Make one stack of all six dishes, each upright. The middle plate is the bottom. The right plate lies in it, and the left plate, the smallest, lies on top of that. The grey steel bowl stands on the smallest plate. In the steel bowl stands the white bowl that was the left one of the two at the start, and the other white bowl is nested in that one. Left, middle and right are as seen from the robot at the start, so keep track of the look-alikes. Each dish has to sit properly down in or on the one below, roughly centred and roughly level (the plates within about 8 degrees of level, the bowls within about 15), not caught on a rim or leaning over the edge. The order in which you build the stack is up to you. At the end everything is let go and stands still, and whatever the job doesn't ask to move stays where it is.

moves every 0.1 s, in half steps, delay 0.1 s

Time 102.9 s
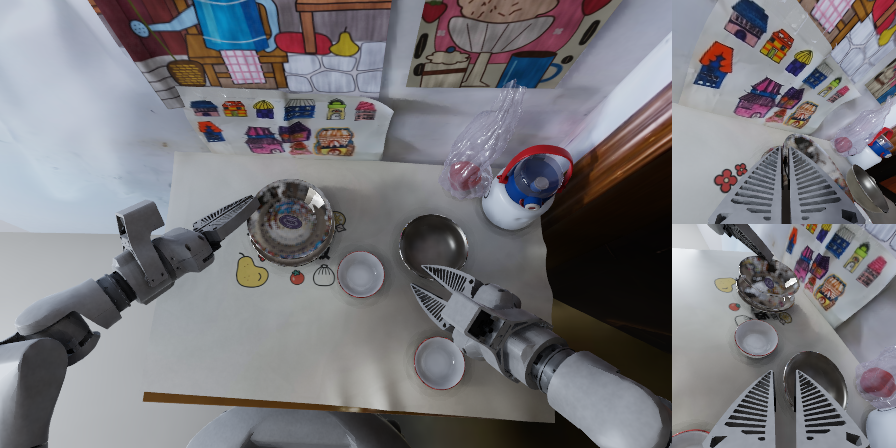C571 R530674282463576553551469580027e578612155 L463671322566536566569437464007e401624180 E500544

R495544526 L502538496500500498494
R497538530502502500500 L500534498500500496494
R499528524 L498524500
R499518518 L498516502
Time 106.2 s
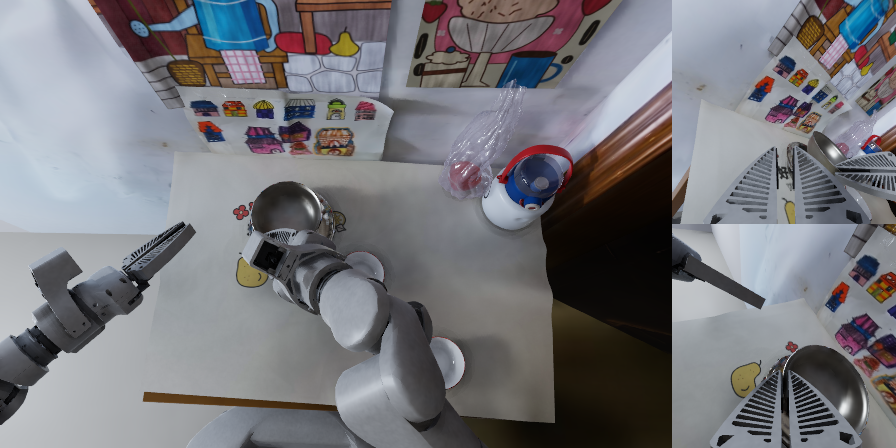C571 R466670298457578546546475585006e543618188 L436666307563528572568436465020e391626161 E500544

hold
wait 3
R498518498498498500495
R496534496
R496538496
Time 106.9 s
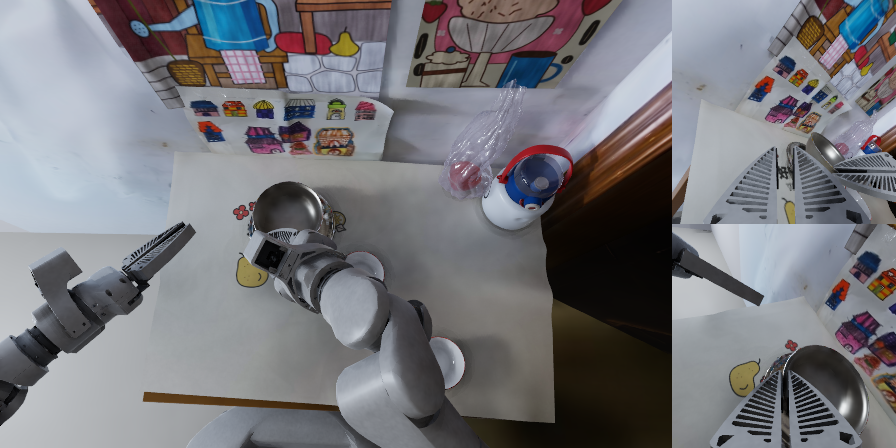C571 R466673298457578546545475586006e543618188 L436666307563528572568436465020e391626161 E500544

R496540494498500500495
R496532494
R496522496
R498512498
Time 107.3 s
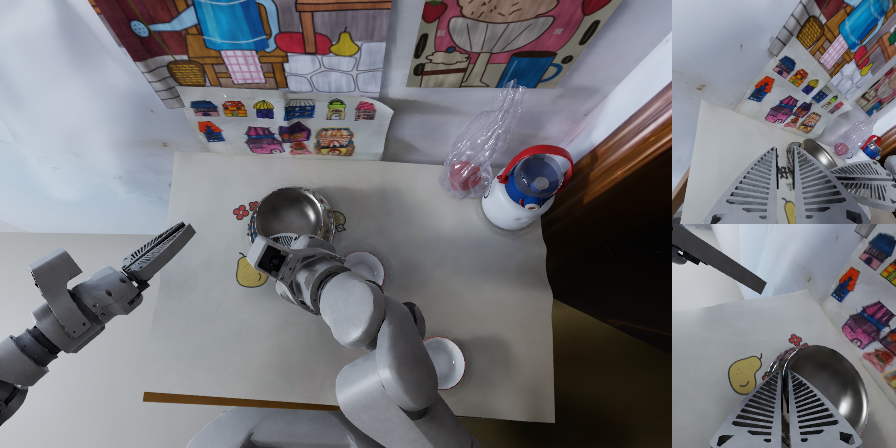C571 R466678298457578545545475586006e542619186 L436666307563528572568436465020e391626161 E500544

R498506496
R498504496
R498504496
R498502498
R498502498
R498502498
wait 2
R500500498498500500514
R500496500500500500513
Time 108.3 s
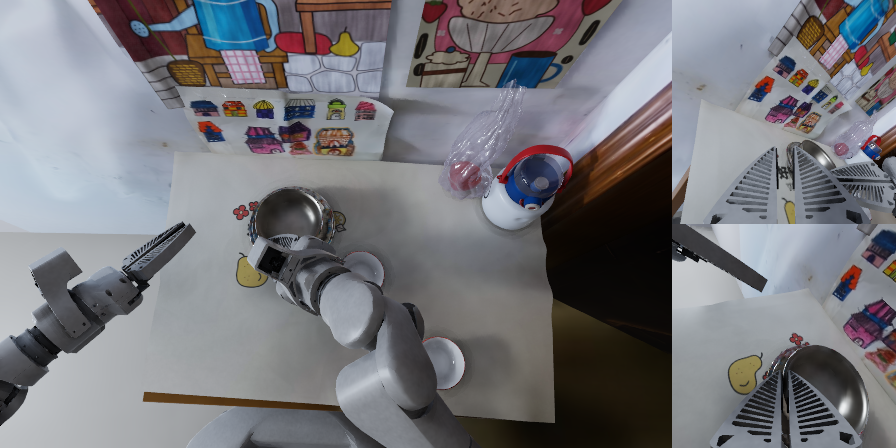C571 R466679298457578545545475586008e542619186 L436666307563528572568436465020e391626161 E500544

R504482496500500500511
R508466490
R531460483498504502500
R553458478496506504500
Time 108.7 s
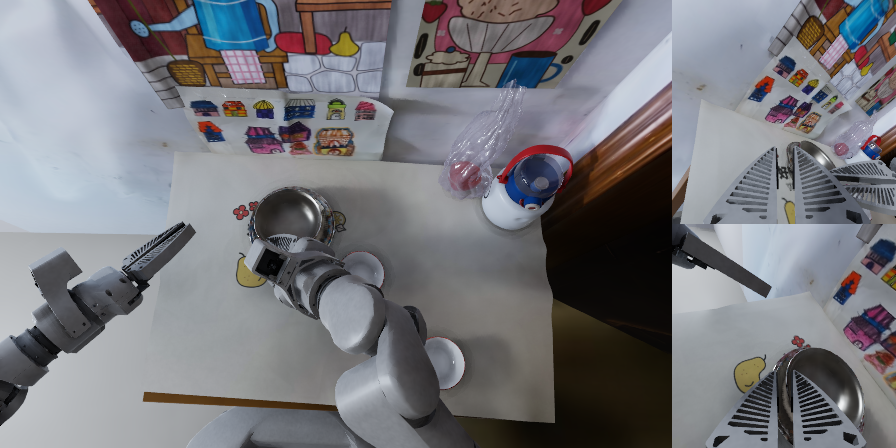C571 R467673296457578545546476586018e545619184 L436666307563528572568436465020e391626161 E500544

R585486468490514510540
R608510465489520515540
R618534459485522517540
R614538457483522519540
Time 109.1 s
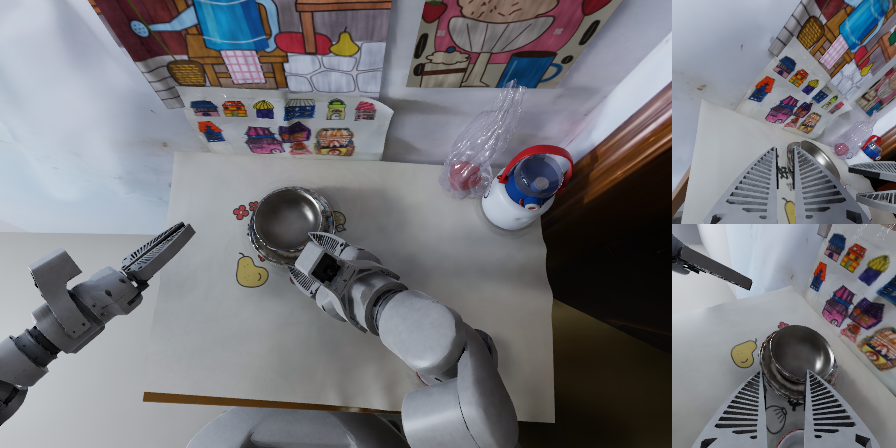C571 R487671291455577546558486580065e553621176 L436666307563528572568436465020e391626161 E500544

R600536463487518515539
R585532466489514513522
R561522475492508508508
R545516482494506504500
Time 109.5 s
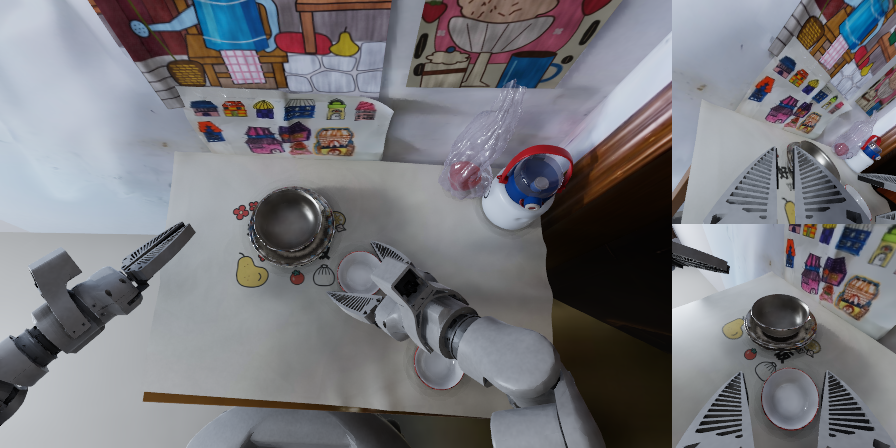C571 R505677286453576545567497574104e558622167 L436666307563528572568436465020e391626161 E500544

R522506491
R508502496
hold
R502496500
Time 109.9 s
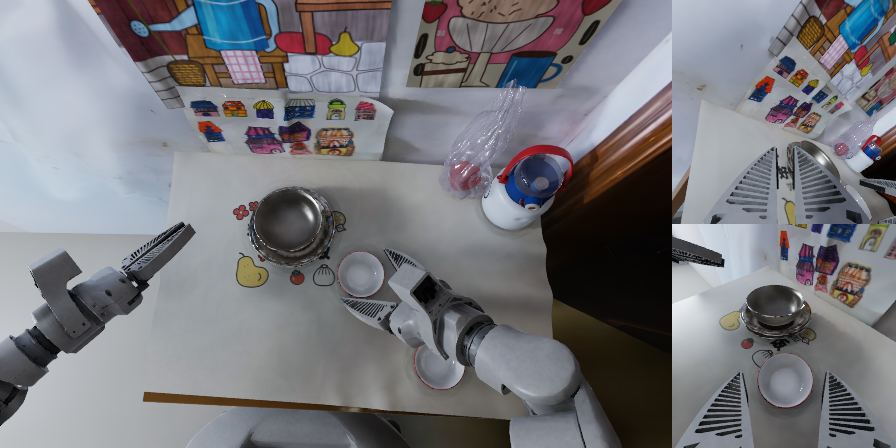C571 R507678284454576545568498573104e559622165 L436666307563528572568436465020e391626161 E500544

R502496500
R500496502
hold
hold
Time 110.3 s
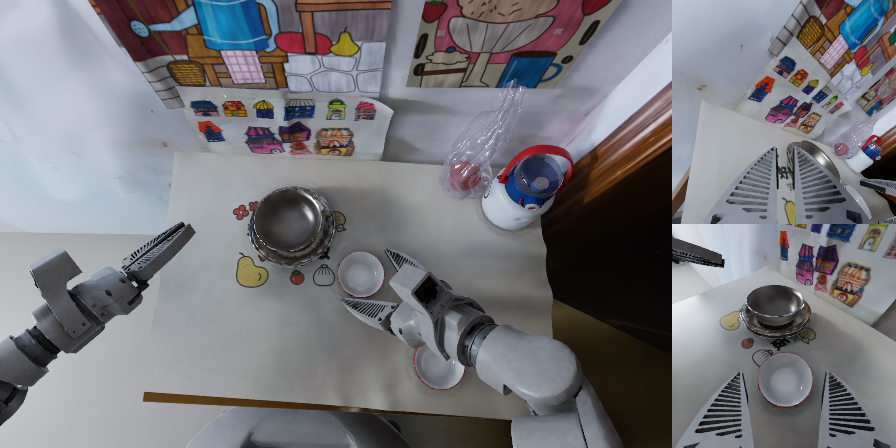C571 R507678284453576545568499573104e559622165 L436666307563528572568436465020e391626161 E500544

R496512506
R492528510
R488532509
R492524508
R498514506502500498460
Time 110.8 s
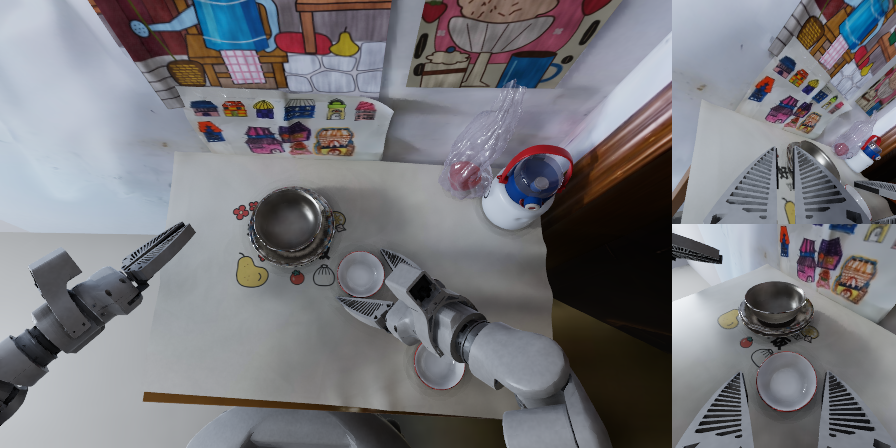C571 R505682285452576545568500573104e558623165 L436666307563528572568436465020e391626161 E500544

R500508504502500498460
R502506502500500498460
R502506500500500498460
R502506500500500498460
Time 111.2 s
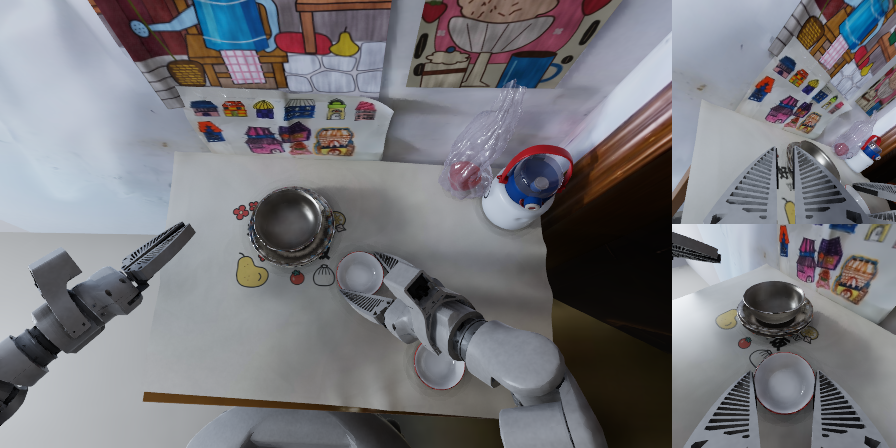C571 R505682286453576545568499573080e557623165 L436666307563528572568436465020e391626161 E500544

R502506500500500498460
R502506500
R502506500
R502506500
R502506500
R502506500
R502506498
R502506498
R502506500
R502506500
R502488500
R500470500
R490438508500498502490
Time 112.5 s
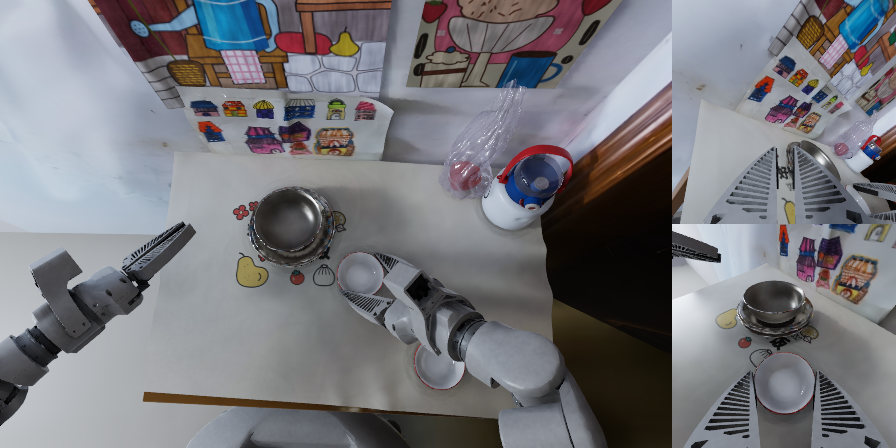C571 R505681286453576545568499573080e558622167 L436666307563528572568436465020e391626161 E500544

R487418517
R458408538502496502490
R431410555502492502490
R403436575504490504490
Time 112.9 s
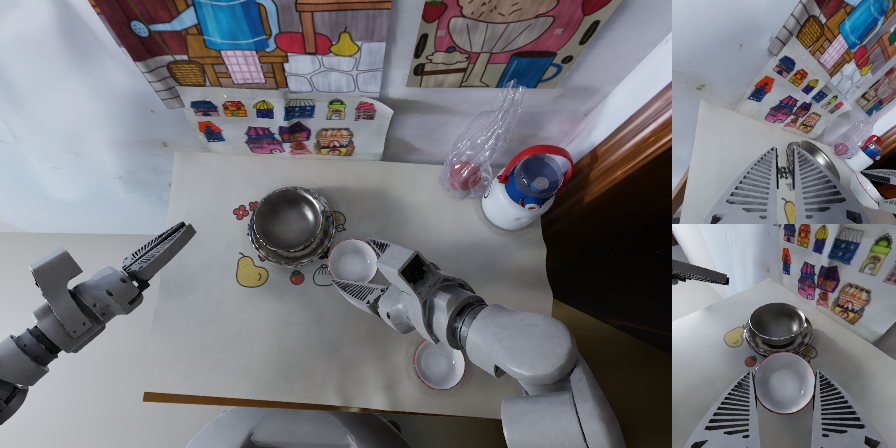C571 R497666291451576543565500576080e555619176 L436666307563528572568436465020e391626161 E500544

R398464587504494502490
R406486581504496502490
R417492570504496502490
R438498551
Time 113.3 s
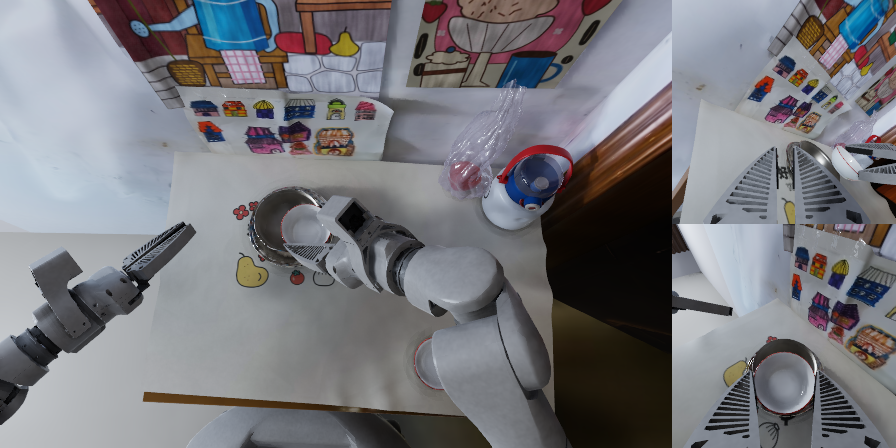C571 R479664305448575542562500578080e545615190 L436666307563528572568436465020e391626161 E500544

R454496538
R477496523
R490496510
R498498504
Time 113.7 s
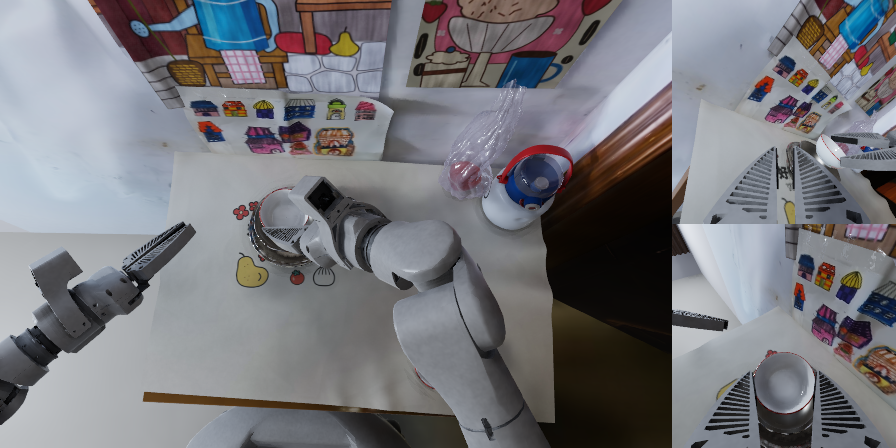C571 R473664309448574542562500578080e540613195 L436666307563528572568436465020e391626161 E500544

hold
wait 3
R498520502500498502490
R498544502
R500556498
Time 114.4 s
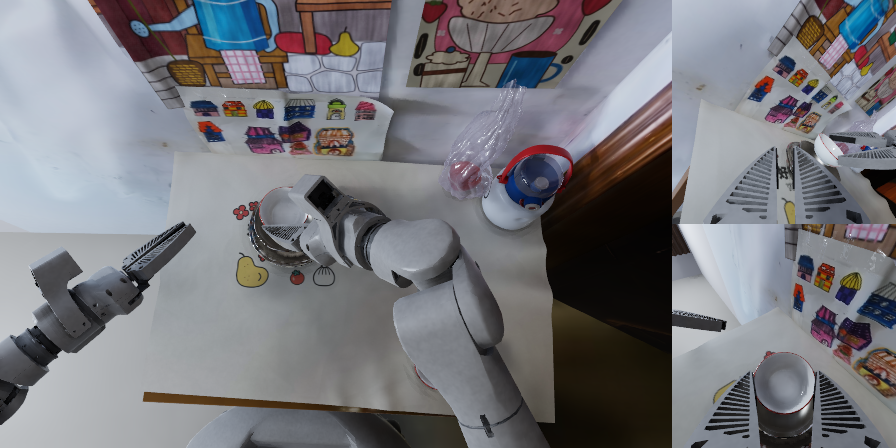C571 R473667311447574542562499579080e539614195 L436666307563528572568436465020e391626161 E500544

R500554496
R500542496
R500532496
R500518496500500502514
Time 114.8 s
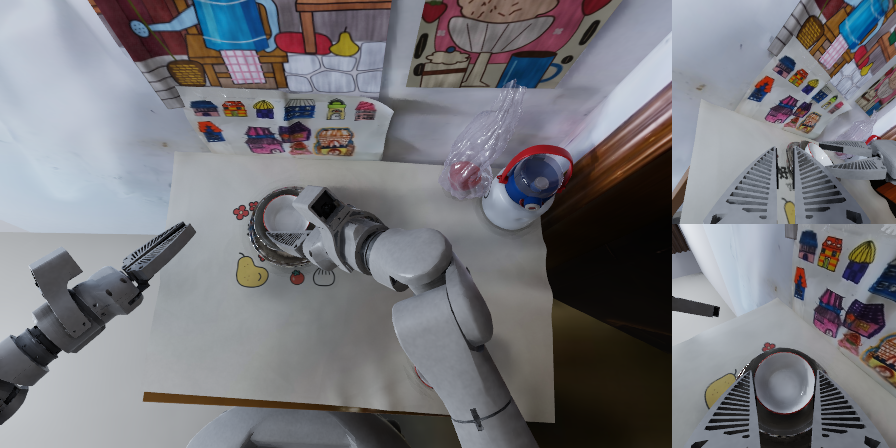C571 R473675310447574542561499579080e538615194 L436666307563528572568436465020e391626161 E500544

R500508496500500502507
R502504498498500500506
R504502500
hold
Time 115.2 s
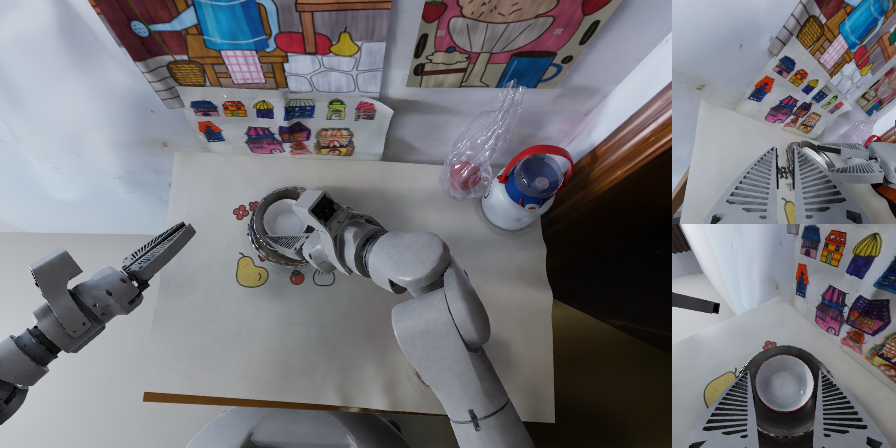C571 R473675310447573542561499579086e537615193 L436666307563528572568436465020e391626161 E500544

R502504498
hold
hold
hold
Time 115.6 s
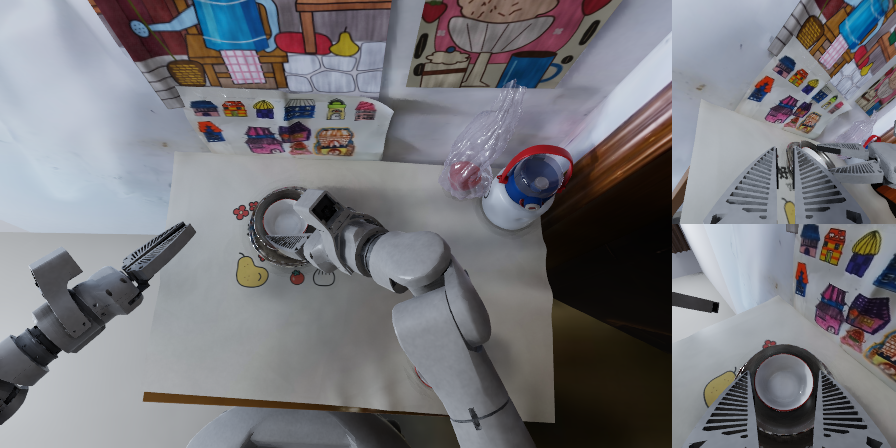C571 R473676310447574541561500579086e538615193 L436666307563528572568436465020e391626161 E500544

hold
R506484496
R512468491
R537470470502504502519
R557482445502510502519
